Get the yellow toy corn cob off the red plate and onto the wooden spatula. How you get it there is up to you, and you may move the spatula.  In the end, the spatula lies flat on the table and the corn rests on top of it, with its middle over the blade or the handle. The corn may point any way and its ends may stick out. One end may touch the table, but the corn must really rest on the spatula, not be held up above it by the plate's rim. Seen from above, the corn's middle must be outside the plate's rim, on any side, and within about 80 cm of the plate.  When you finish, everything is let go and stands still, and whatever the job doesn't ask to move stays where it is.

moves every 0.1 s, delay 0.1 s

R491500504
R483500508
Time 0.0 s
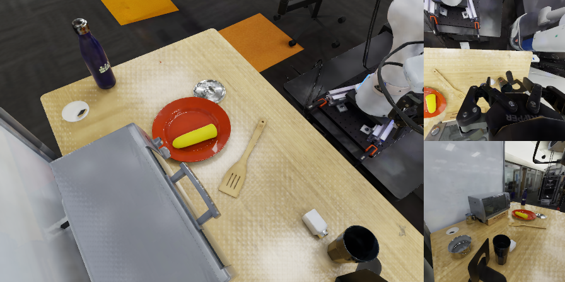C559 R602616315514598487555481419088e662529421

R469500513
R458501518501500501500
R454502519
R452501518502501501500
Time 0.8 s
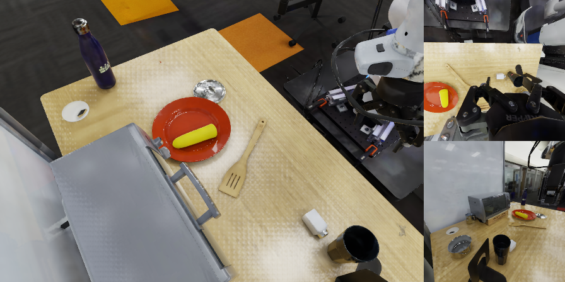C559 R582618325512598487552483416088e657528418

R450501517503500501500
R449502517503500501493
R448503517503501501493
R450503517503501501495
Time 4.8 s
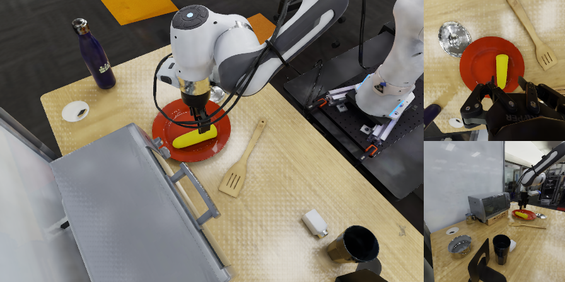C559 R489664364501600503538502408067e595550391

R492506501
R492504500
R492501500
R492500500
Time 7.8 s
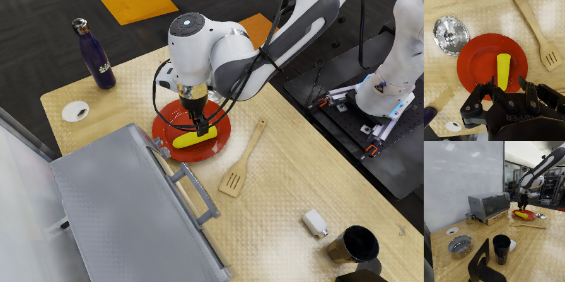C559 R488669364502600502539501408067e592553390

R495524500
R495521499
R494517499
R494516499
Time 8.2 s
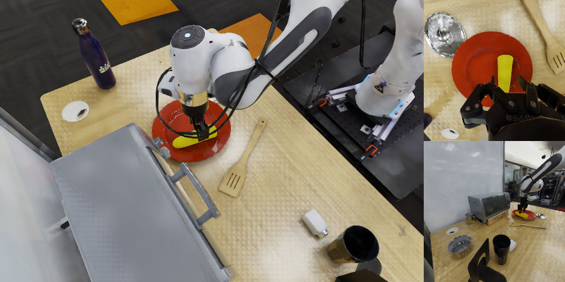C559 R488675365502600502539501408067e590556390

R495516499
R495514499
R495514499
R495514499
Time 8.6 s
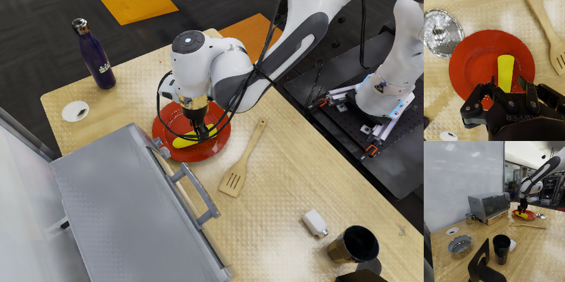C559 R488678364502600502539501408067e589557389

R495513500
R495511500
R495509500
R495507499
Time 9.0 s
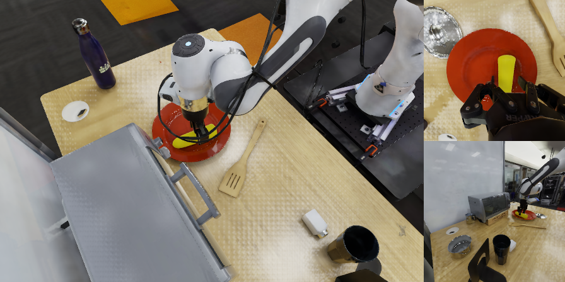C559 R488680365502600502539501408067e589558389

R495506499
R496506499499499502492
R497504500500499501492
R499503500500499501460
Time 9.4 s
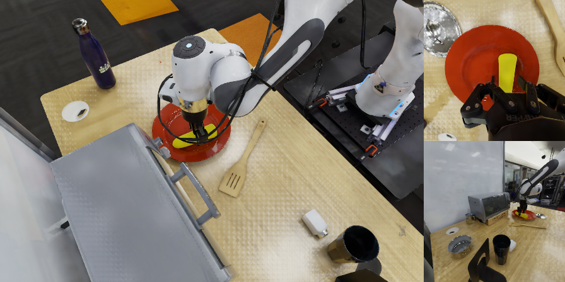C559 R487681364501600502539501408059e588558389

R500501500500500500460
R500499500500500500460
R500499500500500500460
R500499500500500500461
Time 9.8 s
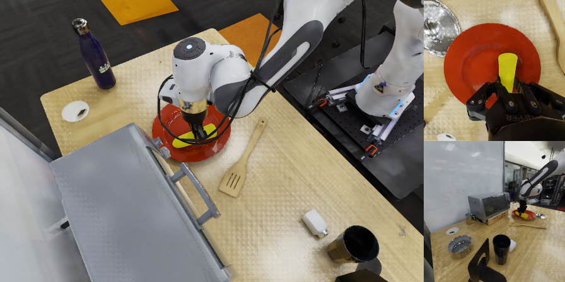C559 R487682364500600502539501408037e588559389

R501499500500500500463
R501499500500500500463
R501499500500500500463
R501489500
R501480499
R508462493
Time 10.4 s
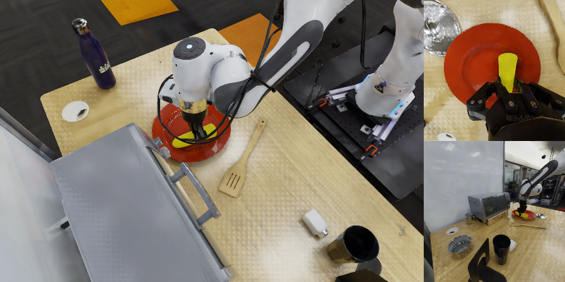C559 R487681364500600501539501408037e589557389

R516447488
R528448480
R538455475
R543466475502501498490
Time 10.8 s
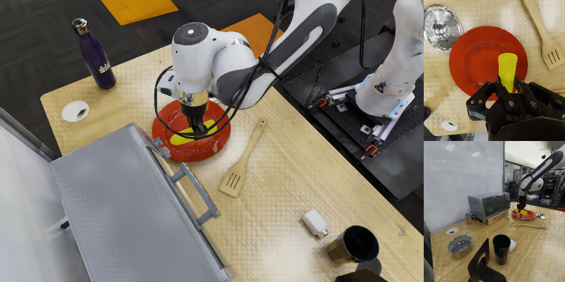C559 R489668358499600499541500409037e594552389

R546479475503502498490
R547487476504502498490
R546491478504502498490
R545497478504502499490
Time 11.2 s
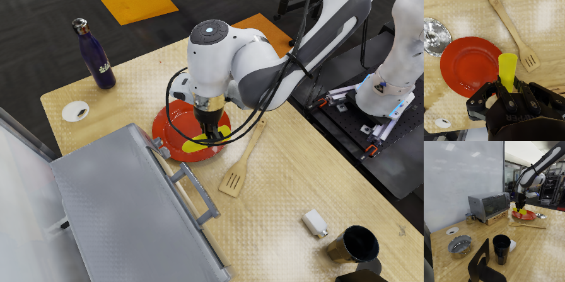C559 R500664348501600498542498409037e601547388

R543501477504503500490
R540504478504503501490
R535509481504502502490
R529512486503502502490
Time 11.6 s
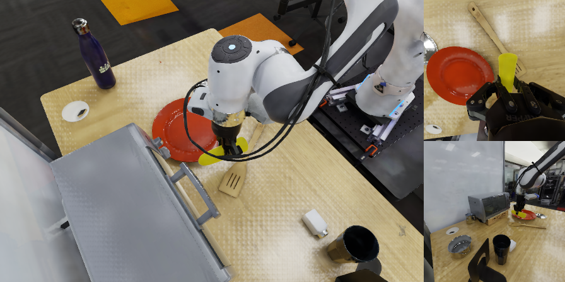C559 R512666339502600499541498409037e605544387

R523513492503502502490
R518511496503502502490
R514509497503502502490
R510504499503502502490
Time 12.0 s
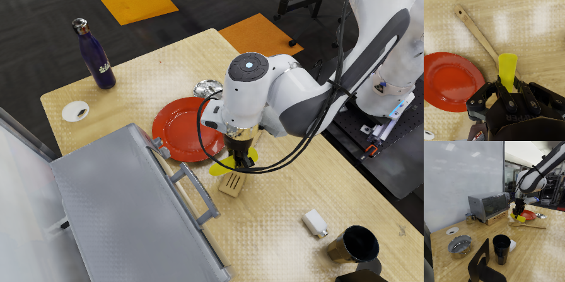C559 R517671335502600499541498409037e606544385

R507504500503502501490
R505505502503502501490
R503507502503502502490
R503509502503502502490
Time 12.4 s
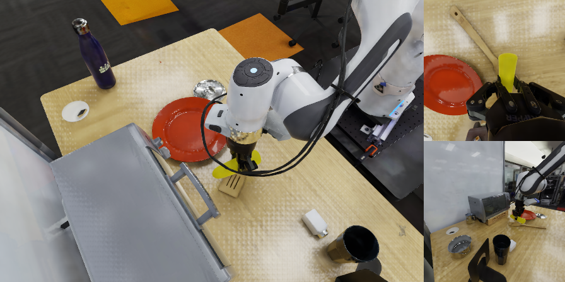C559 R519672335502600499541498409037e606544385

R503510501503502502490
R502510500504502501490
R501507500504502501490
R500505501503502501490
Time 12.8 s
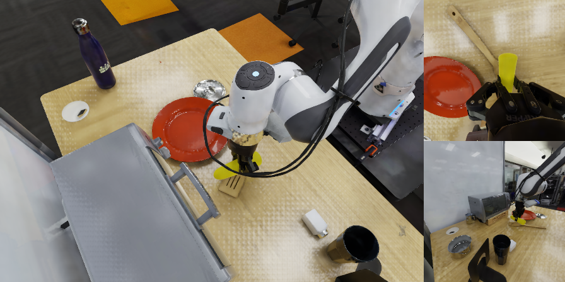C559 R520674334502600499541498409037e606544385

R499503501503502502490
R498502501503502502490
R499502501503502502490
R499502502503502501490
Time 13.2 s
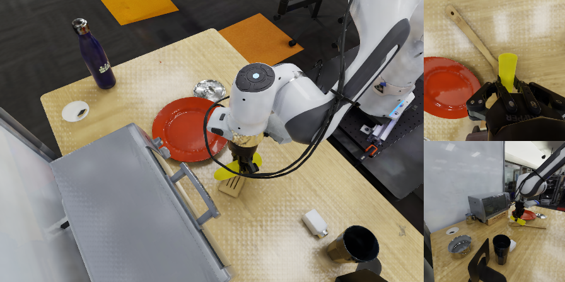C559 R520675334501600499540499409037e606545384

R499502501503501501490
R499501501
hold
R498499501
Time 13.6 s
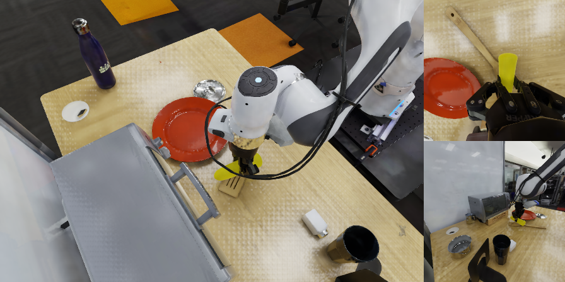C559 R520675334501600501540501408037e606545384

R498499502
R498499501
hold
hold
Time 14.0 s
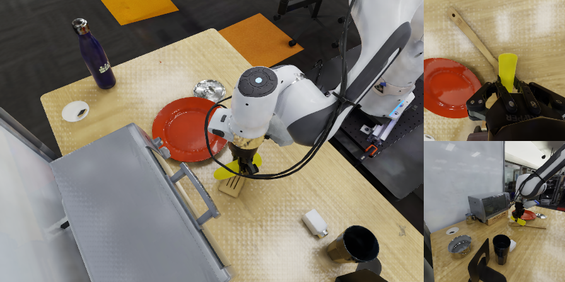C559 R520675335500600502539501408037e606545384

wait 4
R500503500
R500506500
R500509499
R500510498
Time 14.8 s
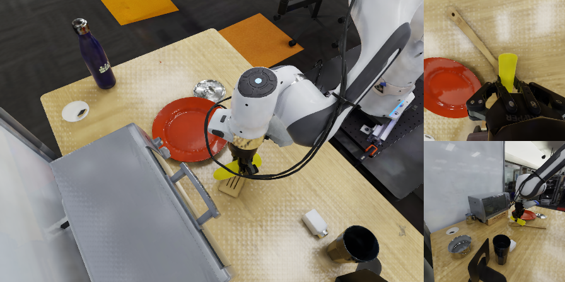C559 R520676335501600502539502408037e606545383

R499510498
R497510497
R497510497
R498509497
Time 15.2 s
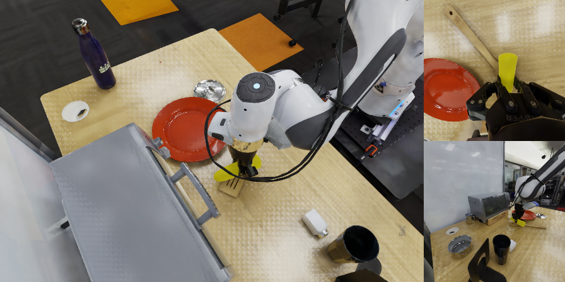C559 R520679335501600503540502408037e604546382

R498509498
R499508498
R499507498
R499507497
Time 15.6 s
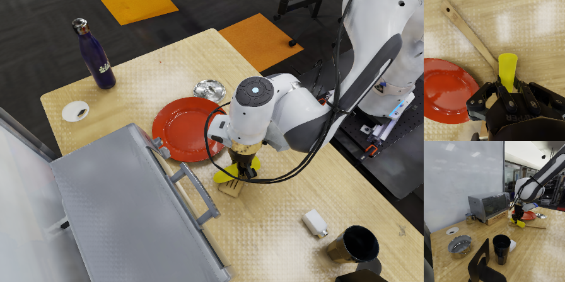C559 R519680335501600503540502408037e604547382

R500500500500500500490
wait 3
R500500500500500500514
R500500500500500500512
R500499500500500500521
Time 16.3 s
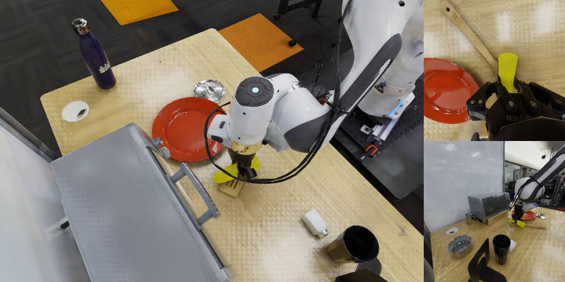C559 R519680335501600503540502408042e604547382

R500499500500500500515
R500497500500500500507
R501496500
R501487500
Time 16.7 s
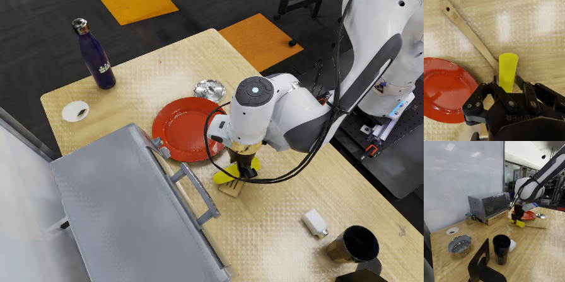C559 R519680334501600503540502408058e604547382

R501479501
R503461501
R505446502
R506435503
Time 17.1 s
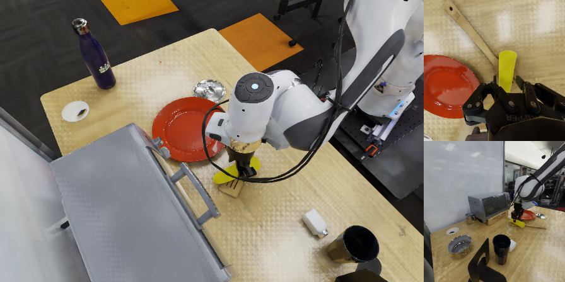C559 R518674334500600503540502408058e606545383

R507432503
R508443504
R509455504
R509474504
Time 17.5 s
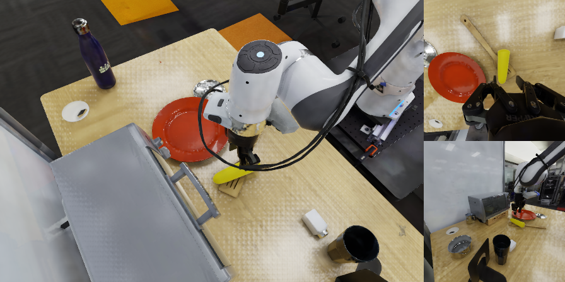C559 R517656334500600502540502408058e611540387

R508487504
R507495503
R507498503
R506498502
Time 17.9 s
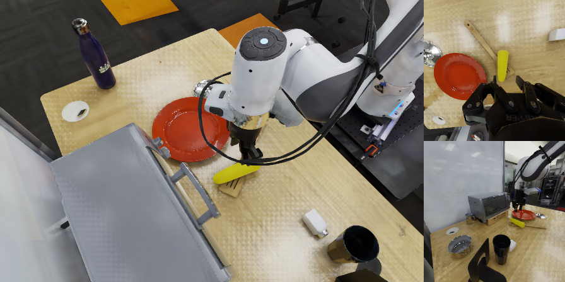C559 R518654334500600503540502408058e613539388

R504497502
R503497502
R502498502
R502499501
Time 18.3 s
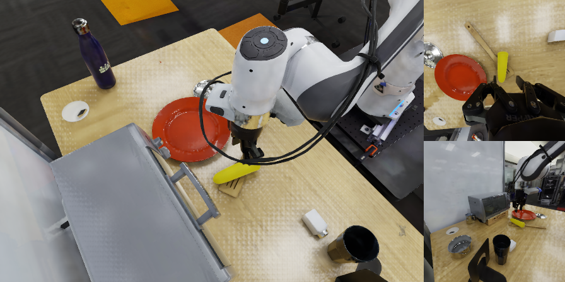C559 R519653334501600503540502408058e613539389

R502500501
hold
hold
hold
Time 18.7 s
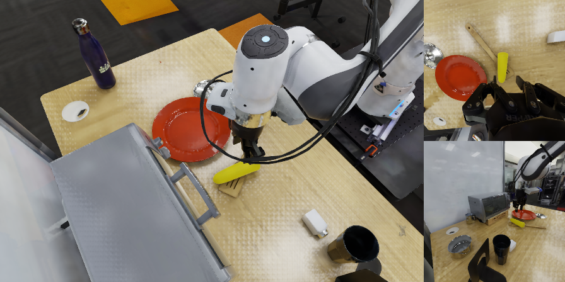C559 R520653335501600503540502408058e614538389

hold
hold
hold
hold
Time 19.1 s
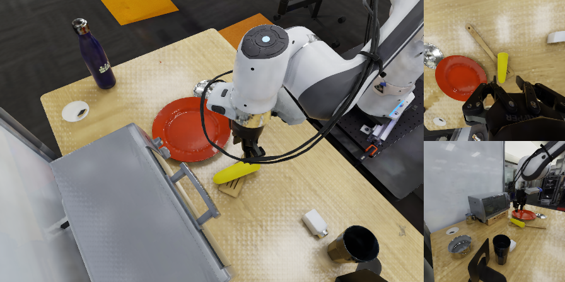C559 R520653335501600503540502408058e614538389

hold
hold
hold
hold
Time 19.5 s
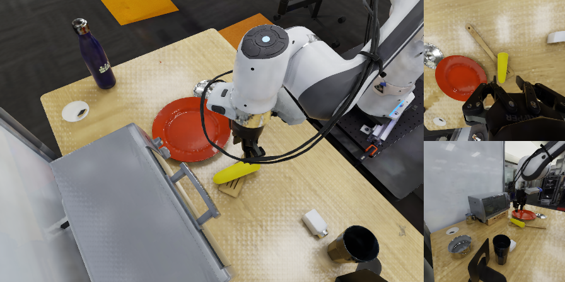C559 R520653335501600503540502408058e614538389

hold
hold
hold
hold
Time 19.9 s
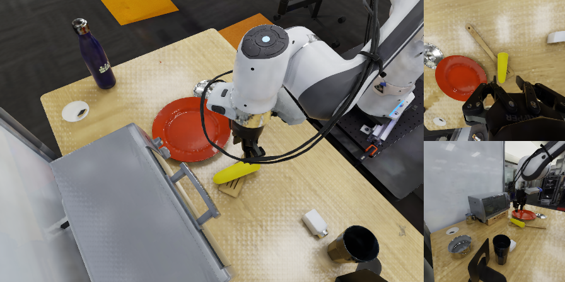C559 R520653335501600503540502408058e614538389

done
